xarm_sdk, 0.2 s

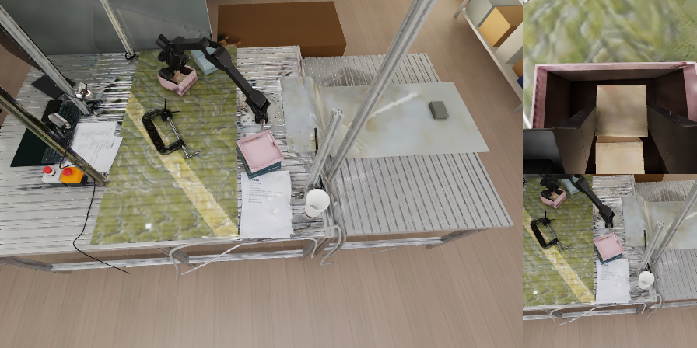R 491 -294 54, 39 -23 -89, -50 -86 0, 45. Camera 2 865 1084, 0 -45 -89, -100 0 0
arm.set_servo_cartesian([491.0, -294.4, 53.6, 179.9, -26.7, -30.2])
arm.set_gripper_position(445)

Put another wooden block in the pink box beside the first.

arm.set_servo_cartesian([489.3, -293.7, 37.6, 179.7, -26.8, -30.3])
arm.set_gripper_position(0)
